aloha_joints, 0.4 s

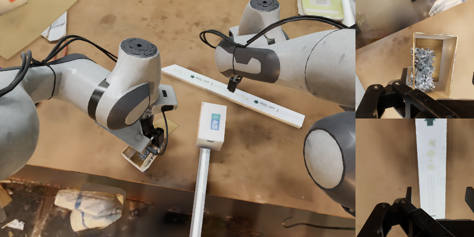R joints 6 31 5 -103 -5 135 -52, 643 -191 92, 1 -1 -100, -90 43 -1, 74. L joints -22 -3 -7 -140 0 125 0, 374 115 158, -17 11 -98, 49 87 1, 87. Camera 119 -18 851, 43 3 -90, 8 -100 0
[-0.377, -0.052, -0.115, -2.437, 0.000, 2.181, -0.008, 0.99, 0.110, 0.547, 0.082, -1.802, -0.083, 2.363, -0.910, 0.85]

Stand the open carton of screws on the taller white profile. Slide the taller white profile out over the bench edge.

[-0.373, 0.014, -0.111, -2.397, 0.001, 2.168, 0.031, 1.00, 0.099, 0.576, 0.098, -1.786, -0.083, 2.370, -0.972, 0.85]
